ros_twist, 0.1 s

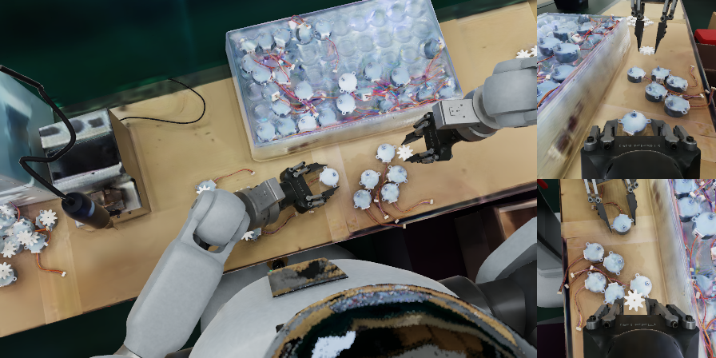R 264 -296 64, 4 30 -95, 99 -12 0, 32. L 261 -142 16, 18 -80 -57, -98 -22 0, 50. Camera 97 34 1014, 19 -5 -98, -25 -97 0

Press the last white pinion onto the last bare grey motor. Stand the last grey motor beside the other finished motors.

right_twist: {linear: {x: 0.002, y: 0.137, z: -0.003}, angular: {x: 0.00, y: 0.00, z: 0.00}}
right_gripper: {position: 0.021}
left_twist: {linear: {x: 0.000, y: 0.000, z: 0.000}, angular: {x: 0.00, y: 0.00, z: 0.00}}
left_gripper: {position: 0.036}
